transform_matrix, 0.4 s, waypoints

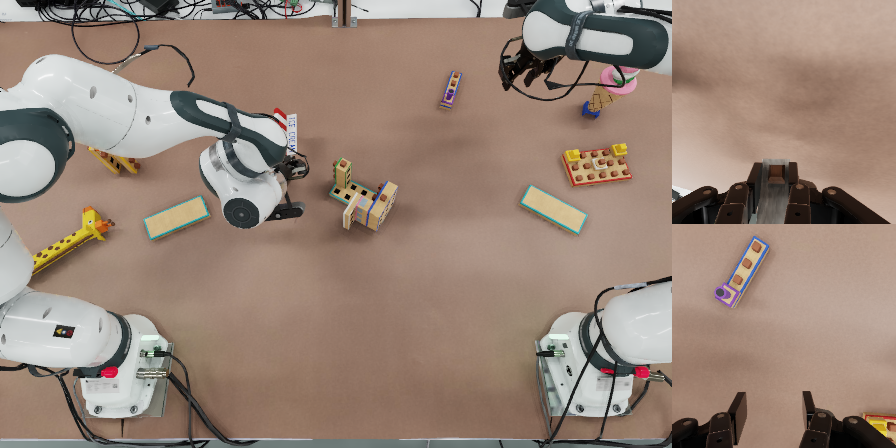R 577 -397 205, 0 1 -100, 22 -98 -1, 50. L 460 161 44, 70 -14 -70, -3 97 -22, 25. Camera -89 23 1038, 35 1 -94, 0 -100 -1
right matrix: 0.976 0.218 -0.003 0.577 0.218 -0.976 0.008 -0.397 -0.001 -0.008 -1.000 0.205; gripper: 0.050
left matrix: -0.718 -0.030 0.696 0.460 -0.175 0.975 -0.139 0.161 -0.674 -0.221 -0.705 0.044; gripper: 0.025

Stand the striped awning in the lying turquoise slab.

left matrix: -0.662 -0.298 0.688 0.445 -0.537 0.829 -0.157 0.151 -0.524 -0.473 -0.708 0.074; gripper: 0.000
